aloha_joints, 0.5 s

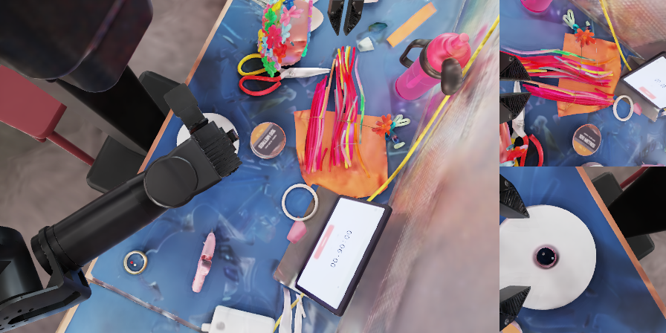R joints -4 -34 57 -113 59 -1 84, 132 -47 59, -21 12 -97, 52 85 0, 81. L joints 33 42 18 -126 -5 30 -66, 294 291 185, 24 -51 -82, -90 -43 0, 14. Camera 296 -177 875, -8 16 -98, 91 42 0
[0.572, 0.725, 0.310, -2.198, -0.092, 0.515, -1.150, 0.14, -0.066, -0.585, 0.988, -1.976, 1.032, -0.025, 1.470, 0.79]

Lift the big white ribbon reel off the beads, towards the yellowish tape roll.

[0.572, 0.725, 0.310, -2.198, -0.092, 0.515, -1.150, 0.15, -0.174, -0.456, 1.076, -1.836, 1.022, -0.138, 1.507, 0.80]
